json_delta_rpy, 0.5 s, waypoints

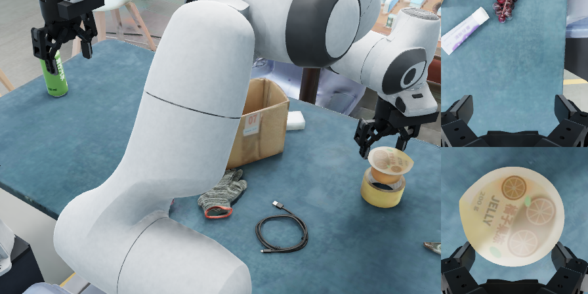R 644 -362 104, 0 0 -100, -73 68 0, 79. L 322 244 293, -4 0 -100, -100 1 4, 85. Camera -240 -511 796, 64 43 -64, 55 -83 0

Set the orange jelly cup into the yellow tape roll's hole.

{"right": {"position": {"x": 3.3, "y": -1.5, "z": -7.0}, "rotation": {"roll": 0.3, "pitch": 0.0, "yaw": 0.1}, "grip": 0.71}}
